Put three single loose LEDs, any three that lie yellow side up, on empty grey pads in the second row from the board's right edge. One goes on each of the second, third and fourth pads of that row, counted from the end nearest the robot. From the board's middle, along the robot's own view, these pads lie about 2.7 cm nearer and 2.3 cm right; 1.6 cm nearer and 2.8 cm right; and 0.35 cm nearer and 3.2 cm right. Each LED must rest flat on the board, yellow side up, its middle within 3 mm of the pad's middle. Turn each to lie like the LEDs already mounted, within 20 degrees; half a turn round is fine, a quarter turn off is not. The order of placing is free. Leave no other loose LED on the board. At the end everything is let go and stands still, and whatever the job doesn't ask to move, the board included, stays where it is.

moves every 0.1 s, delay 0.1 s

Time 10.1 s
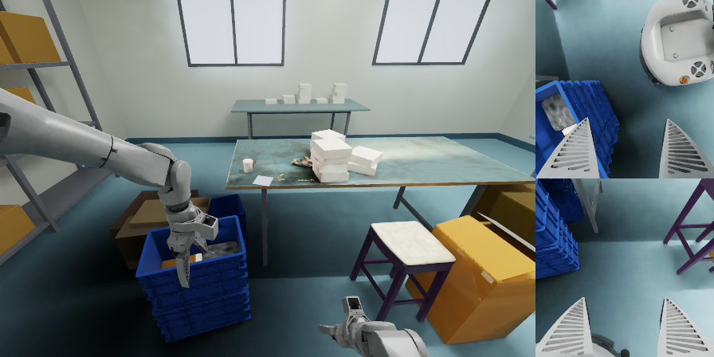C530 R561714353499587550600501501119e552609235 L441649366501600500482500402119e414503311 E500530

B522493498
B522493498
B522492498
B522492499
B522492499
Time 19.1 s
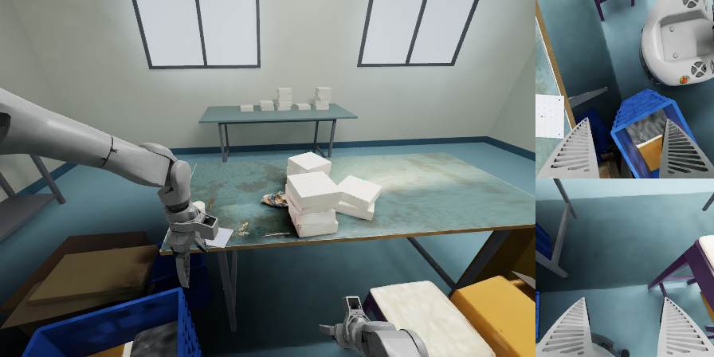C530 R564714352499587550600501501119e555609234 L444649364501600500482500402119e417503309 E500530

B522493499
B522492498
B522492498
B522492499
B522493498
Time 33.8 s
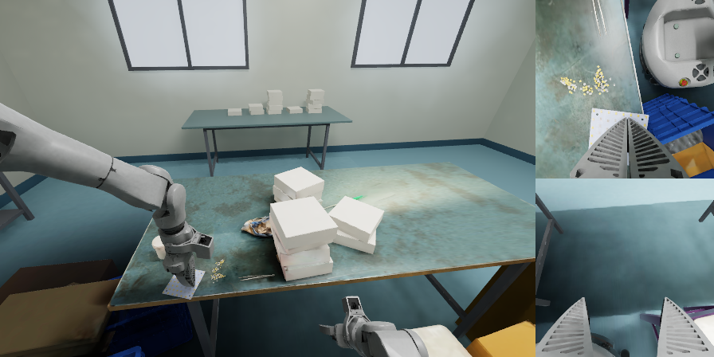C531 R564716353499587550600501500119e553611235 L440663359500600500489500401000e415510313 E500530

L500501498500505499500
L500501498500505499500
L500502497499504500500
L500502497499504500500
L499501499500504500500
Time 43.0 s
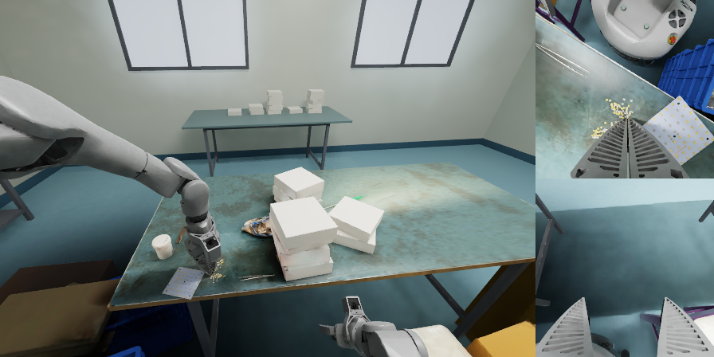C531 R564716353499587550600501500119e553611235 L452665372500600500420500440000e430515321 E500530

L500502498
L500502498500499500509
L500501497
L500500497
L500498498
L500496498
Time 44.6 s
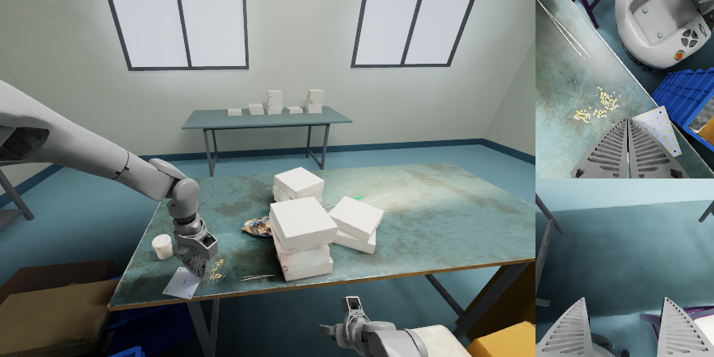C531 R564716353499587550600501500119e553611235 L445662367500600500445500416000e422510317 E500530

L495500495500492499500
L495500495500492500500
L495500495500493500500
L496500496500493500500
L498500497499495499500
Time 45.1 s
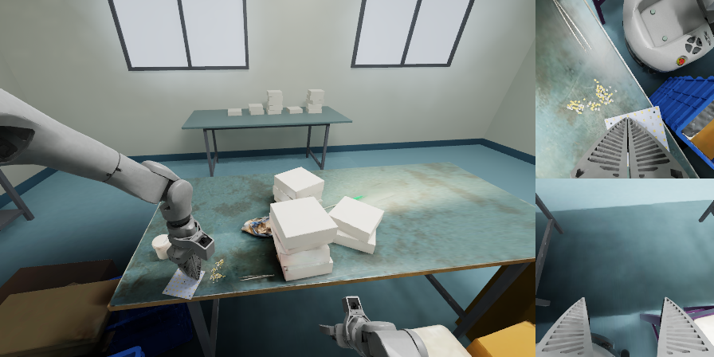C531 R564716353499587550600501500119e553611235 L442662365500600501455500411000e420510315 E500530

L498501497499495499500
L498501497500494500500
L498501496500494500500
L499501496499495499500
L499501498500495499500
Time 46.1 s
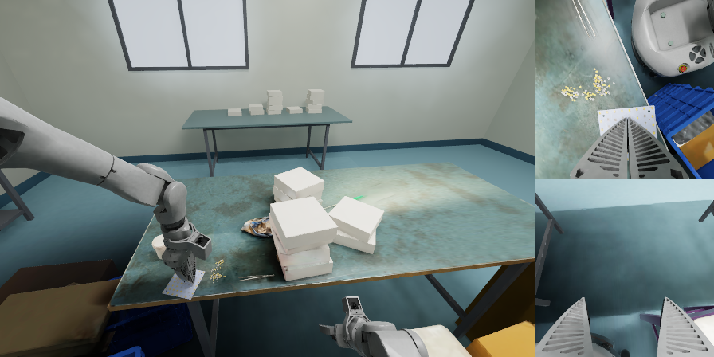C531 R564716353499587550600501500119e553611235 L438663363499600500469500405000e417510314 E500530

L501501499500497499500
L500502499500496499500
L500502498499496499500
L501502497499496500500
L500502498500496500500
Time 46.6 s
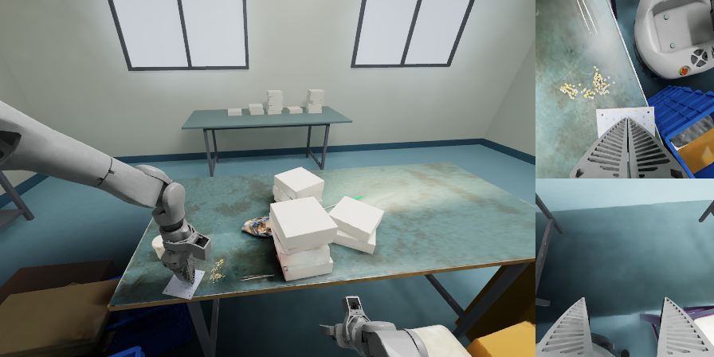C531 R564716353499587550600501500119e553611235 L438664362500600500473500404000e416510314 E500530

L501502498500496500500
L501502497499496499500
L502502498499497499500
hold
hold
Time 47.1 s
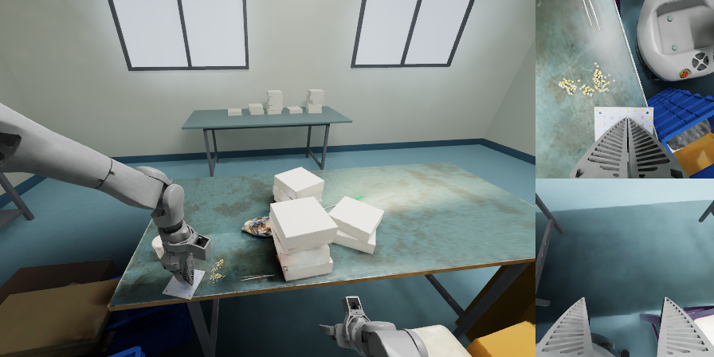C531 R564716353499587550600501500119e553611235 L437664362500600500479500402000e416511314 E500530

hold
hold
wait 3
L500498500500500500506
L500495500
L504493502500495500514
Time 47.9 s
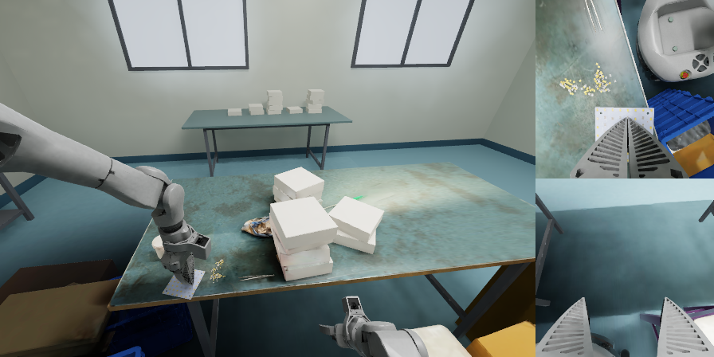C531 R564716353499587550600501500119e553611235 L438663362500600500479500402000e416511314 E500530

L508493504500491500507
L507496504500493500500
L508499505500495500500
L510500508500494500500
L510500509500493501500
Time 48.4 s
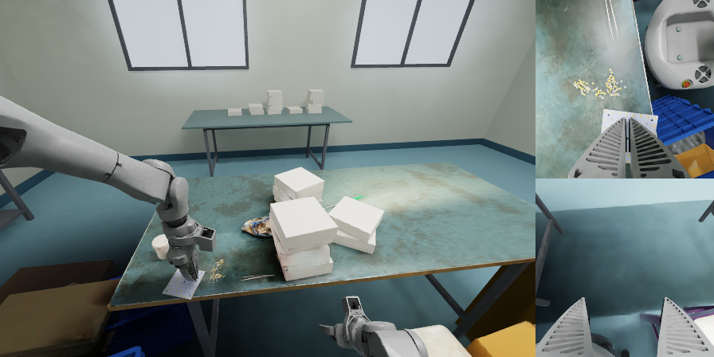C531 R564716353499587550600501500119e553611235 L442661365501600500493500400004e418510315 E500530

L510500508500493501500
L509500507500494500500
L509501507500494500500
L510502508500494501500
L511503509500494501500
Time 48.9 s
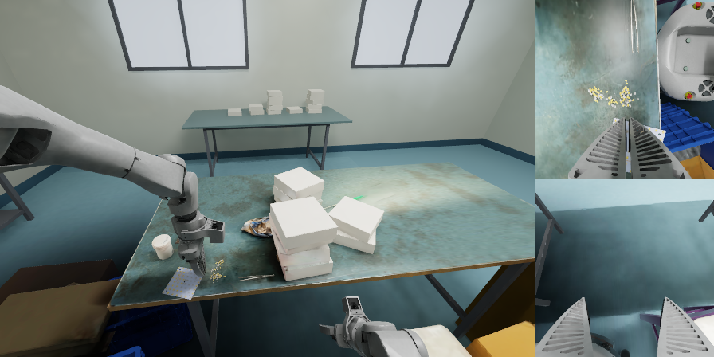C531 R564716353499587550600501500119e553611235 L448660369500600500505500400004e423512317 E500530

L510503508500494500500
L509502508500495500500
L508502507500495500500
L508502506500495500500
L507503506500496501500
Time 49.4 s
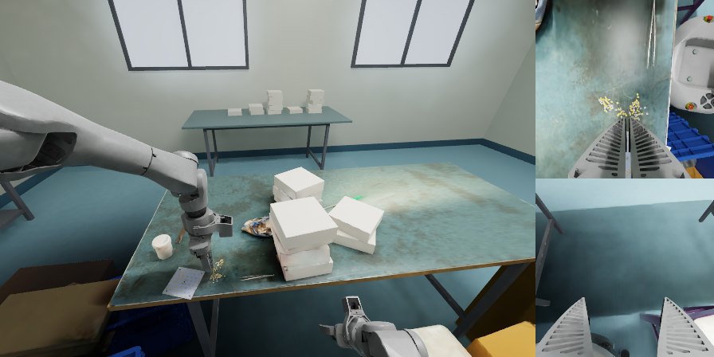C531 R564716353499587550600501500119e553611235 L453661373501600500515500401004e427514320 E500530

L507503506500496501500
L506503505500496500500
L505502504500497500500
L505502504500497500500
L505502504500497500500
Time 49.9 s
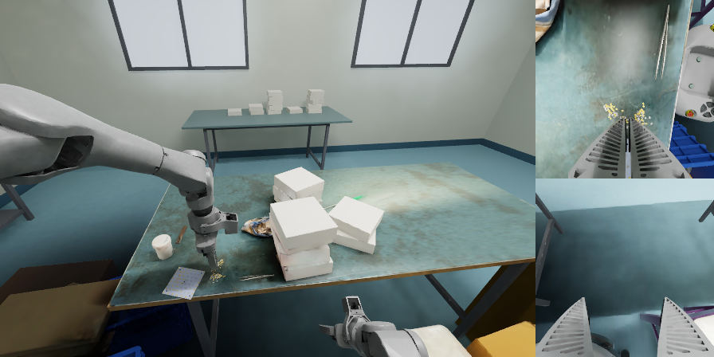C531 R564716353499587550600501500119e553611235 L456661375501600500522500402004e431516321 E500530

L504502503500497501500
L503502503
L503502503500498500500
L503501502
L502502502500498500500
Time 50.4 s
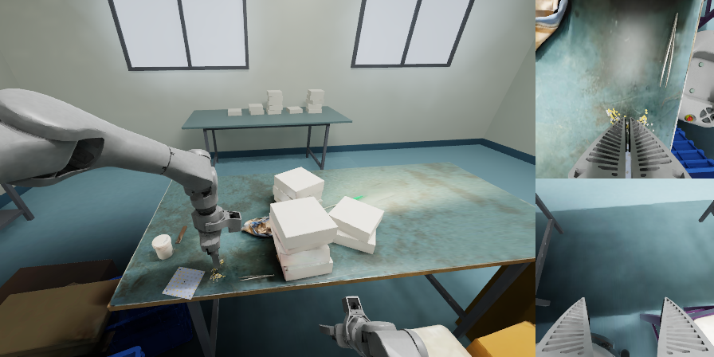C531 R564716353499587550600501500119e553611235 L458662376500600500526500404004e433517322 E500530

L502502502
L502503502500498500500
L502502502
L501502502500498500500
L502502502
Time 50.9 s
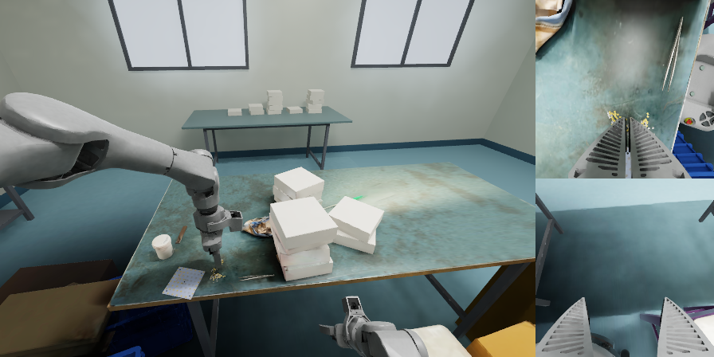C531 R564716353499587550600501500119e553611235 L459662377501600500530500405004e434519322 E500530

L502503502500498501500
L502502502
L502502502500498500500
L502502501
L501502501500498500500
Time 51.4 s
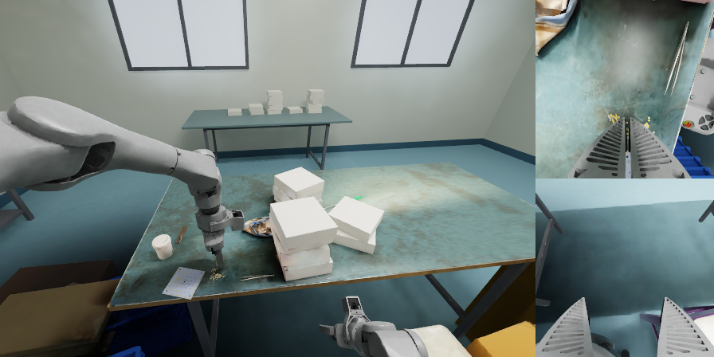C531 R564716353499587550600501500119e553611235 L460663378500600500533500406004e436520323 E500530

L502502502
L501502502
L501502501
hold
hold
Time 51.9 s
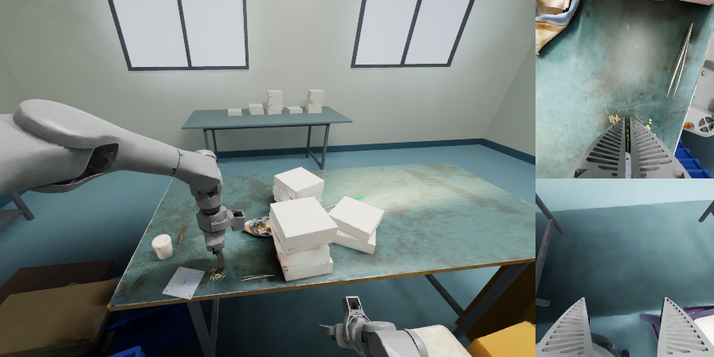C531 R564716353499587550600501500119e553611235 L460664378500600500534500406004e436520323 E500530

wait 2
L501501499
L501502498500499500500
L501502498
L499502498
L499502499
L499502499
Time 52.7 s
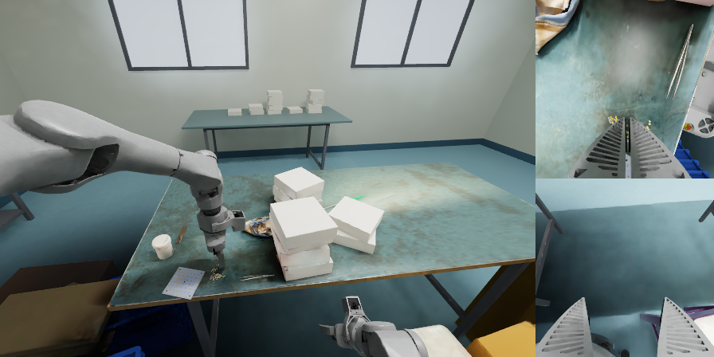C531 R564716353499587550600501500119e553611235 L460664378500600500535500406004e436521323 E500530

L500502499
hold
L500502500
hold
hold
L500501501
hold
L500501500
hold
L500502500
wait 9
L500501501500500500496
hold
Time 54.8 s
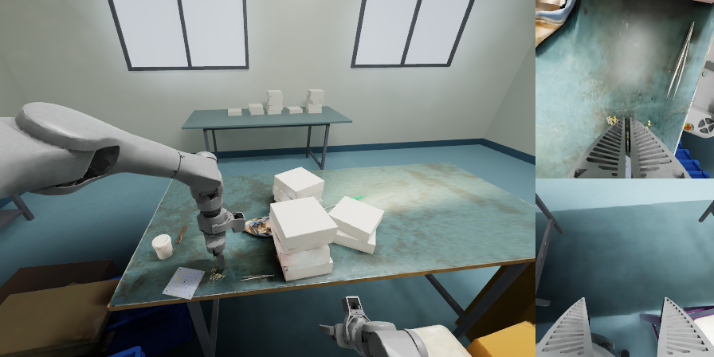C531 R564716353499587550600501500119e553611235 L460665378500600500535500406001e436521323 E500530

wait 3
L500501500500500500509
L500500500
L500499500
L500497500
L500495500
L498494499500495500500
L496494497500489500500
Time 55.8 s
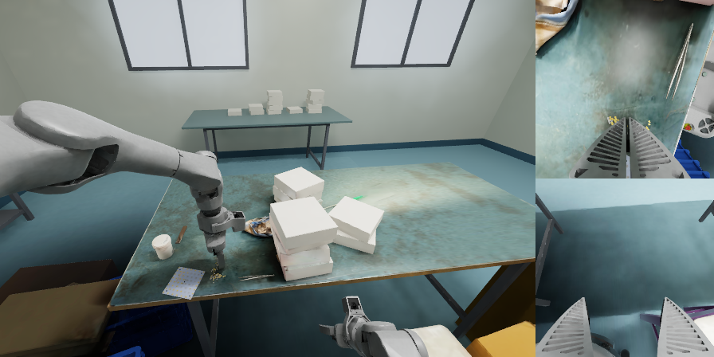C531 R564716353499587550600501500119e553611235 L461664378501600500537500407002e435521323 E500530

L491495494500484501500
L487497490499482501500
L484499488499484501500
L484500489499486500500
L487501489499488500500
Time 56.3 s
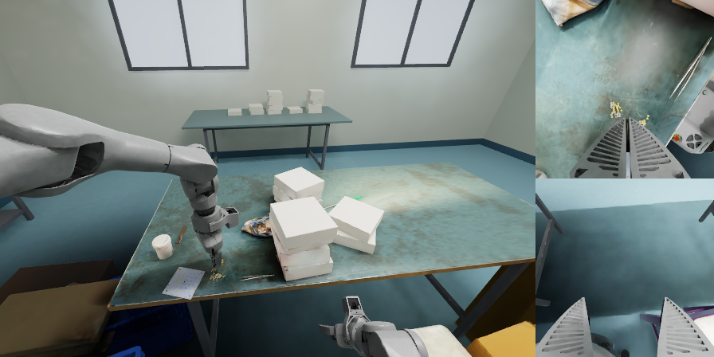C531 R564716353499587550600501500119e553611235 L456661375501600501562500421002e429521321 E500530

L487501489499488501500
L486501488499488500500
L485501488499488500500e489496496
L490501492499493500500e497493499
L493497500501494500500
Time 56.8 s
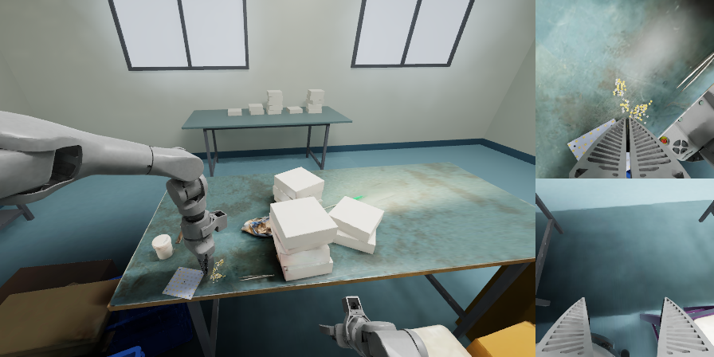C531 R564716353499587550600501500119e553611235 L450662370500600500576500435002e422521319 E500530

L493498496501491500500
L491500493500491500500
L491501492499492500500
L495501495499495500500e499496499
L496501496500495500500e500495500
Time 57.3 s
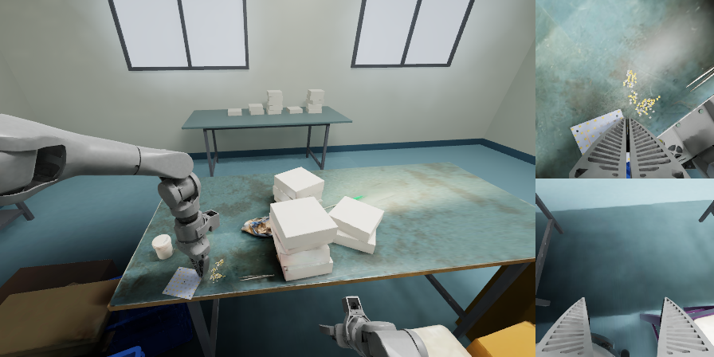C531 R564716353499587550600501500119e553611235 L446662367500600499584500446002e419520317 E500530

L497499499501494500500
L495499498501494500500
L494500496500494500500
L495500496500494500500
L495501497500495500500
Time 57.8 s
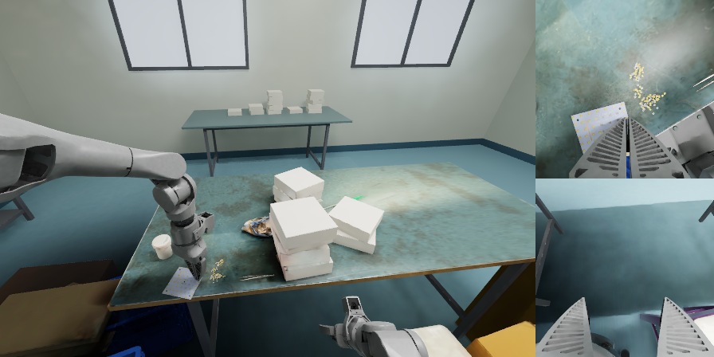C531 R564716353499587550600501500119e553611235 L444662365500600500590501455002e417519316 E500530

L497501498
L498501498500496500500
L498501497499495500500
L496501497499495500500
L496501497500495500500
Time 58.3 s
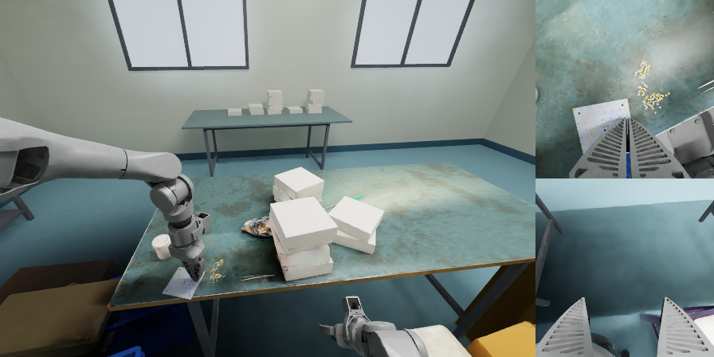C531 R564716353499587550600501500119e553611235 L443662364500600500593500462002e415520315 E500530

L496502498500496500500
L498501498500497500500
L498501498500496500500
L498501497500497499500
L497501498500497500500
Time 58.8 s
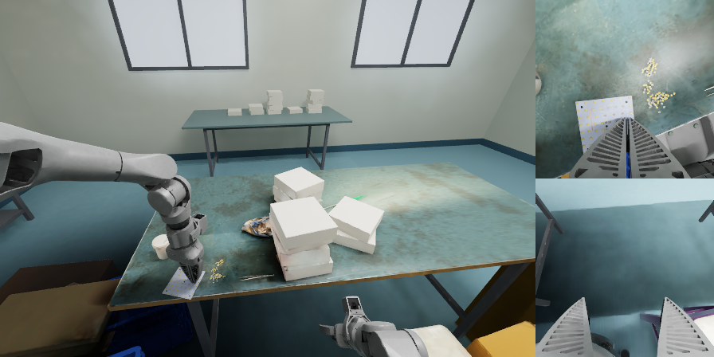C531 R564716353499587550600501500119e553611235 L442663364500600500595500468002e414520315 E500530

L498501499e502497501
L499501499500497500500
L502499501500496499500
L500501499500496499500
L498502499500496500500
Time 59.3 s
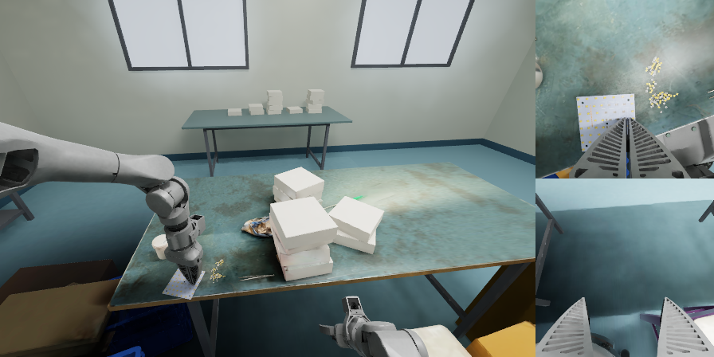C531 R564716353499587550600501500119e553611235 L441664363500600500597500474002e413520314 E500530

L498502498500496500500
L499503498500496500500
L499502498499497500500
L499502498
L499501498
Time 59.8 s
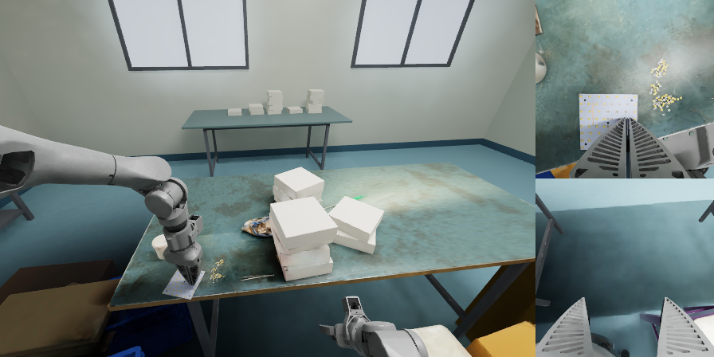C531 R564716353499587550600501500119e553611235 L440664363500600501598500480002e413520314 E500530

L500501497
L500501498
L500501498
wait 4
L500500499500500500514
L500500499500500500506
hold
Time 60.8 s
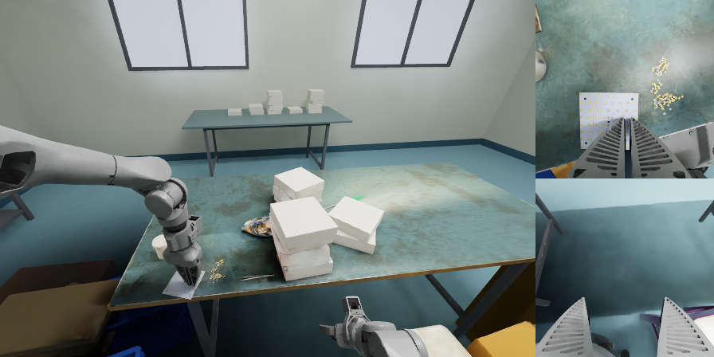C531 R564716353499587550600501500119e553611235 L440664362500600500598500480009e413520314 E500530

hold
hold
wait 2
L500498501
L500496501
L505494502500504500500
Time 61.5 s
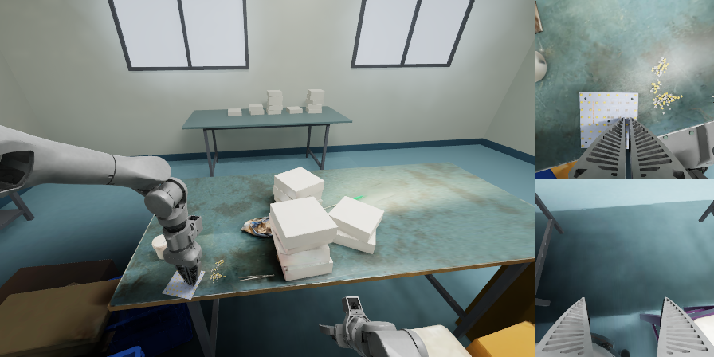C531 R564716353499587550600501500119e553611235 L440663363500600500598500480005e413520314 E500530

L510493503500508500500
L509495503500507500500
L510497503500506500500
L512498505500507500500
L514498506500507500500
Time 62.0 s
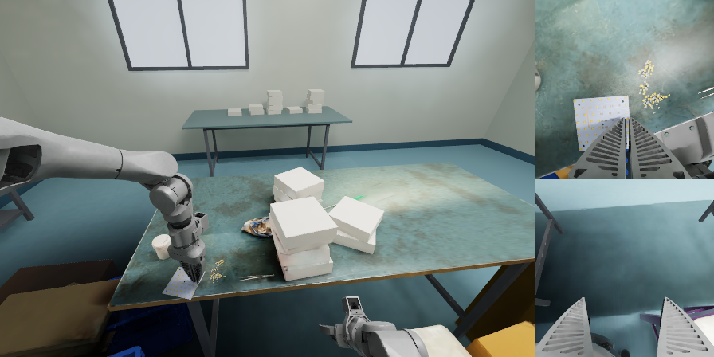C531 R564716353499587550600501500119e553611235 L445661364500600500595500469005e416518315 E500530

L513500505500507500500
L511500504500506500500
L511501503499505500500
L513501504500506500500
L514501504500506501500
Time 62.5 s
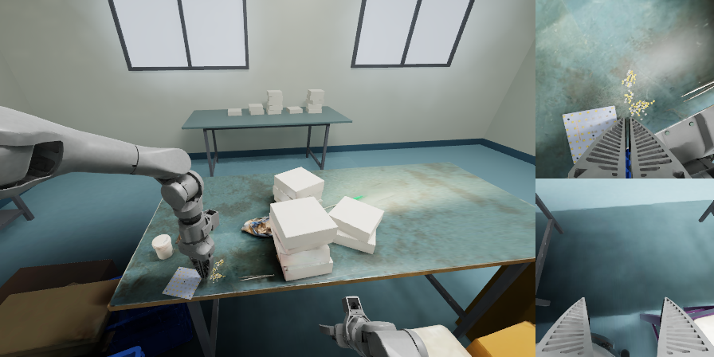C531 R564716353499587550600501500119e553611235 L451661366500600501592500460005e421518318 E500530

L514501503499506500500
L513502504500506500500
L510502503500505500500
L510502503500505500500
L508502503500505501500
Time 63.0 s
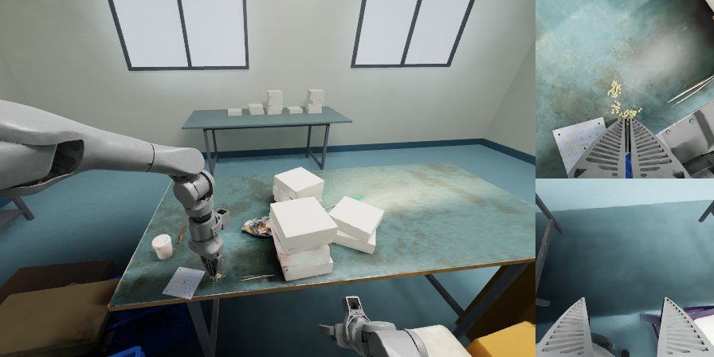C531 R564716353499587550600501500119e553611235 L457661368500600501587500452005e426519320 E500530

L508502502499504500500e514499505
L508502503499504500500
L507500507501504501500
L507500504501503500500
L506501503500503500500
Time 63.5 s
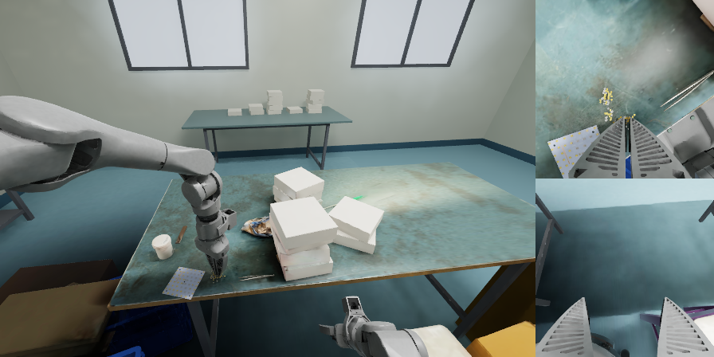C531 R564716353499587550600501500119e553611235 L461662369500600500584500446005e431519322 E500530

L506501503500503500500
L504501502
L503502501500502500500
L503502501
L503502501500502500500
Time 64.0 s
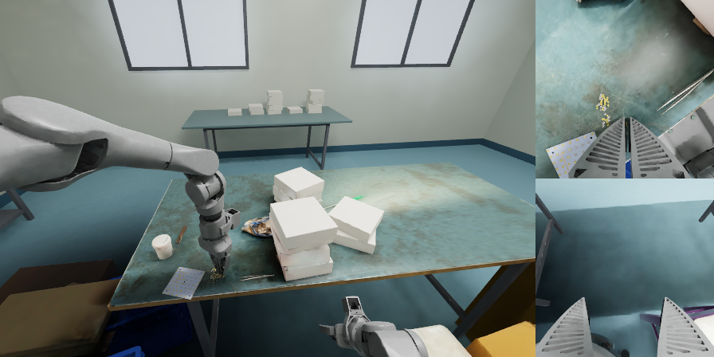C531 R564716353499587550600501500119e553611235 L463662370500600500583500444005e433519322 E500530

L503502501500503500500
L503502501e509498502
L503502501499502500500e509498502
L505499504
L502501503500502500500
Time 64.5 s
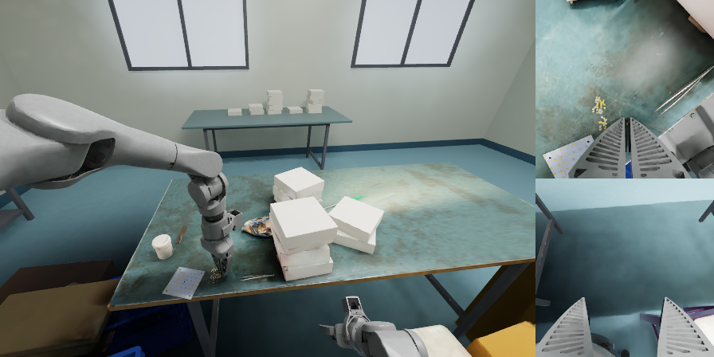C531 R564716353499587550600501500119e553611235 L465662370500600500581500441005e436519323 E500530

L501502500500503500500
L502502500
L503502500500502500500
L503502501
L504503502500502500500
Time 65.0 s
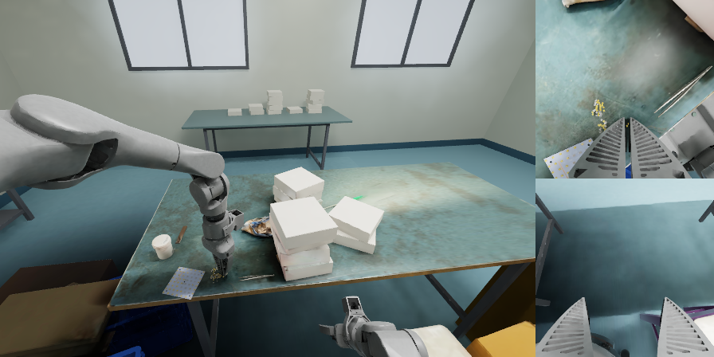C531 R564716353499587550600501500119e553611235 L465663370500600500579500439005e437519323 E500530

L504503502
L503502502500502500500
L501501501
hold
hold
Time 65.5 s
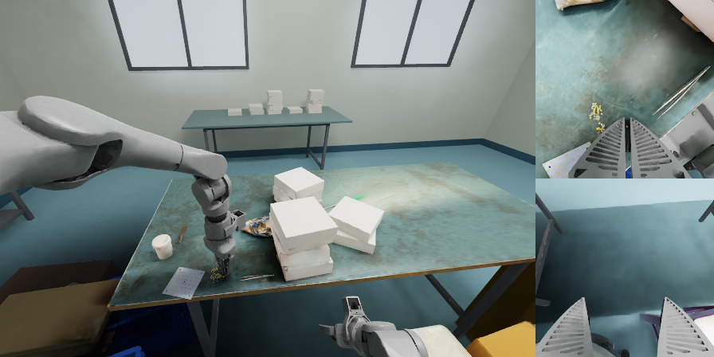C531 R564716353499587550600501500119e553611235 L466664371500600500578500437005e438519323 E500530

hold
L500501501
L501502500
L500502500
L500502501
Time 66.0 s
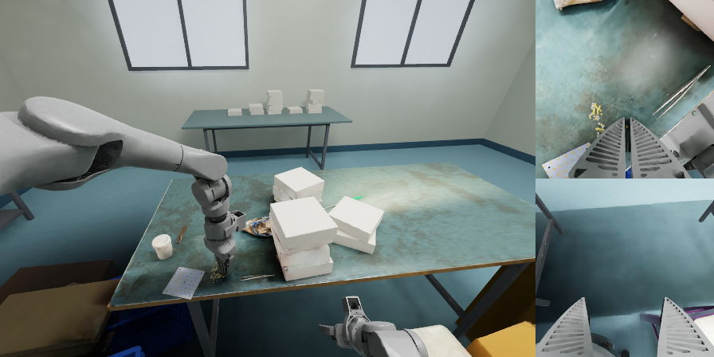C531 R564716353499587550600501500119e553611235 L466664371500600500577500437005e438520323 E500530

L500502501
L500502501
hold
hold
L500502501
L500502501
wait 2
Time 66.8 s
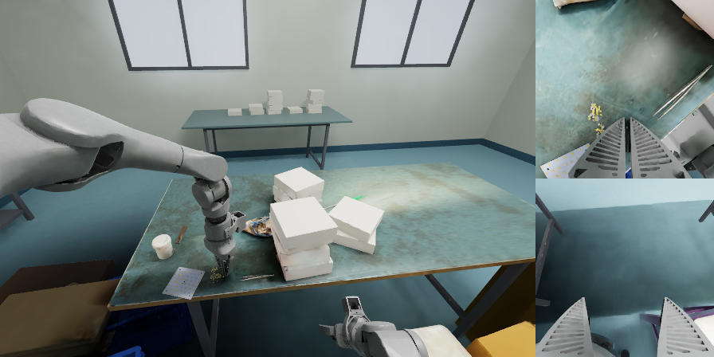C531 R564716353499587550600501500119e553611235 L466665371500600500577500437005e438520323 E500530

hold
hold
L500502500
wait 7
L500501500500500500495
L500501500500500500495
hold
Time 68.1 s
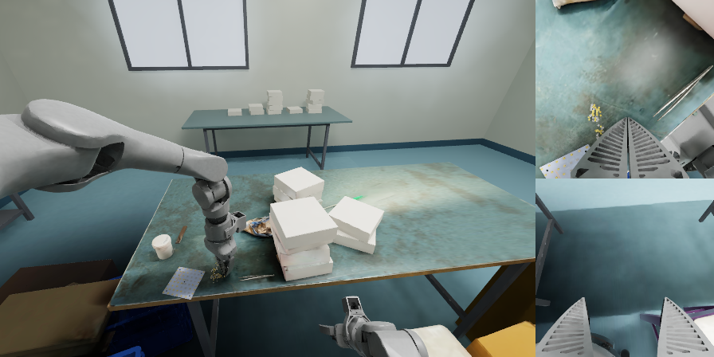C531 R564716353499587550600501500119e553611235 L466665371500600500577500437000e438520323 E500530

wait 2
L500501500500500500509
L500500500
L500499500
L500496500
L500494500
L498494499500505500500
L497494498499511500500
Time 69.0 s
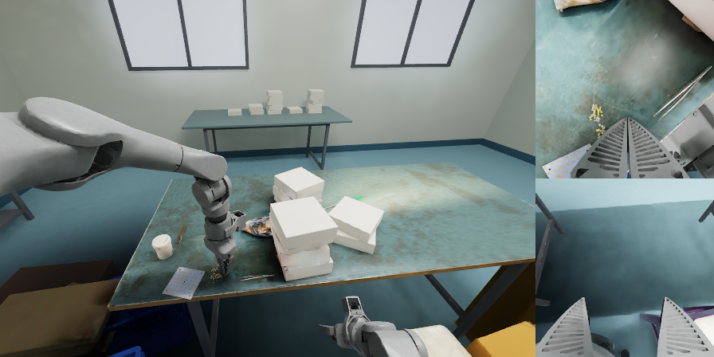C531 R564716353499587550600501500119e553611235 L466664371500600501575500434000e437519323 E500530

L494495497499515500500
L492495496500516500500
L491496496500516499500
L490496497500516499500
L494496498500510499500
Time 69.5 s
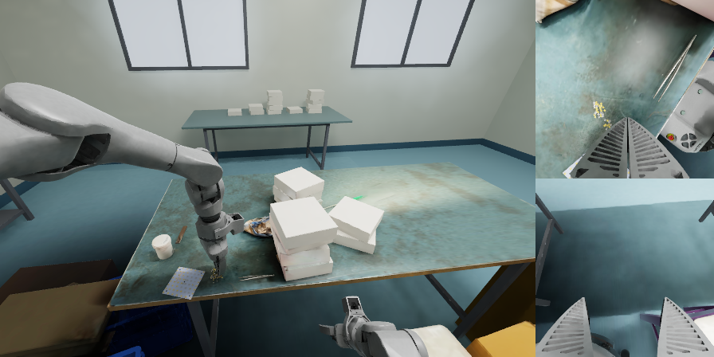C531 R564716353499587550600501500119e553611235 L460663369499600500553500415000e435515322 E500530

L494496498500509499500
L489498497500512500500
L491498497500511500500
L492497497500511499500
L490498497500512499500
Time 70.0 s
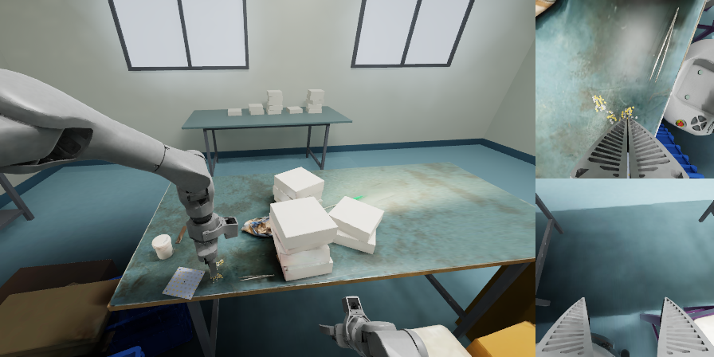C531 R564716353499587550600501500119e553611235 L455662368499600500536500407000e431512320 E500530

L490498497500511499500
L496498498500506499500
L497498499500505500500
L493500498500508500500
L493500497500509500500
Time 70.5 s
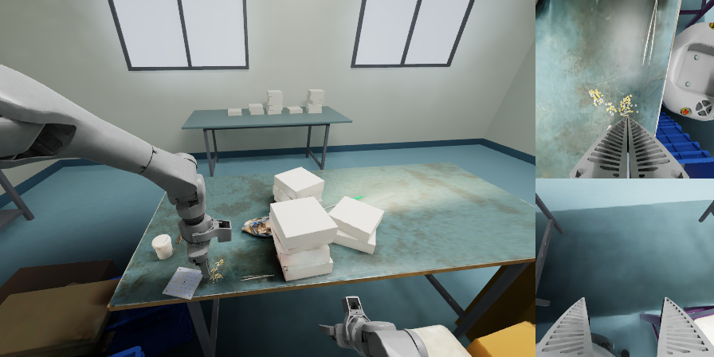C531 R564716353499587550600501500119e553611235 L450662366500600500521500402000e429510319 E500530

L494499498500508499500
L497498499500505499500
L497499499500504500500
L496500499500506500500
L496500498499507500500
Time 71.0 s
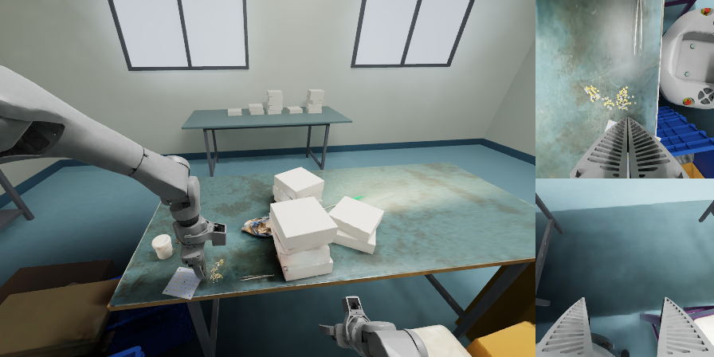C531 R564716353499587550600501500119e553611235 L447662366500600501511501401000e427509318 E500530

L497500498499506499500
L497500500500505499500
L496499500500504500500
hold
L499500499500503500500
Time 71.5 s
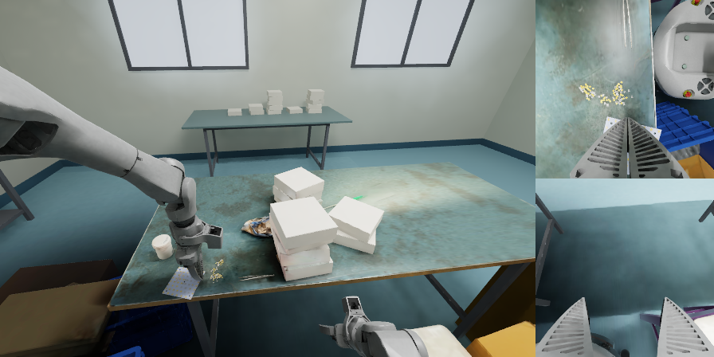C531 R564716353499587550600501500119e553611235 L445663365500600500502500400000e426508318 E500530

L498501499500505500500
L498500499500505500500
L499500499500504500500
L499500499500504499500
L499500499500504499500
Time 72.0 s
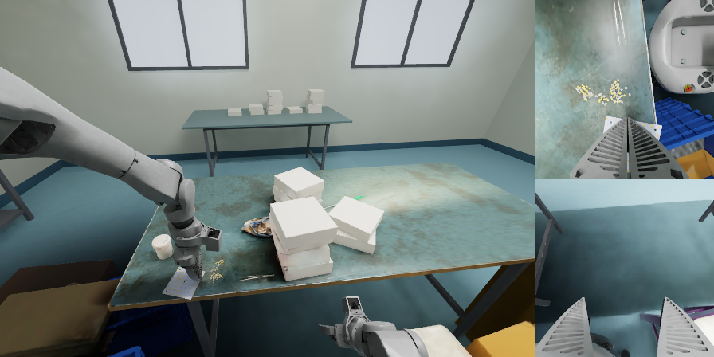C531 R564716353499587550600501500119e553611235 L444663365500600500494500400000e426508317 E500530

L498500499500504500500
L498500499499504500500
hold
L499500501500503500500
L498501500500505500500
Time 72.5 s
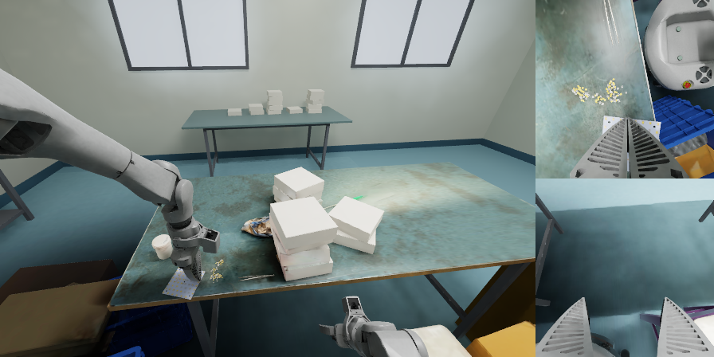C531 R564716353499587550600501500119e553611235 L443664364500600500487500401000e425508317 E500530

L499501500500505500500
L499501501500504500500
L499501501500505500500
L499501501500503500500
hold
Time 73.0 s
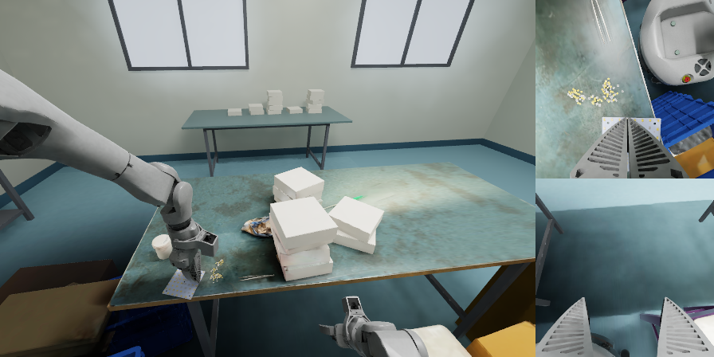C531 R564716353499587550600501500119e553611235 L443664364501600500480500402000e425509317 E500530

hold
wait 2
L500500500500500500514
L500500500500500500507
hold
hold
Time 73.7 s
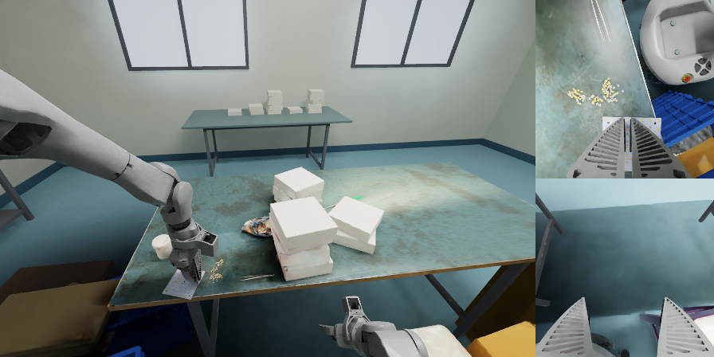C531 R564716353499587550600501500119e553611235 L442664364500600500480500402004e425508317 E500530

hold
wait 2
L500498500
L500495500
L499491499
L499487499
